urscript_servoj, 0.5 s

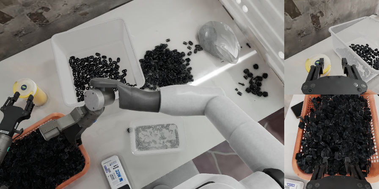R joints 53 3 -68 -75 17 41 49, 368 212 135, -9 71 -70, 99 11 -2, 40. L joints -9 31 -7 -86 -19 18 -52, 554 254 208, 73 -64 -24, -66 -75 -1, 40. Camera 163 24 1016, 25 -14 -96, -49 -87 0
servoj([0.9238, 0.0498, -1.1886, -1.3162, 0.2891, 0.7181, 0.8484]) # right
rq_move(115) # right
servoj([-0.1645, 0.5338, -0.1237, -1.5063, -0.3254, 0.3130, -0.9049]) # left
rq_move(113) # left

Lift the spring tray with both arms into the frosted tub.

servoj([0.7949, 0.3141, -1.1195, -1.5881, 0.3249, 0.7645, 0.8126]) # right
rq_move(114) # right
servoj([-0.0855, 0.6203, -0.0558, -1.6533, -0.3027, 0.3703, -1.0146]) # left
rq_move(115) # left
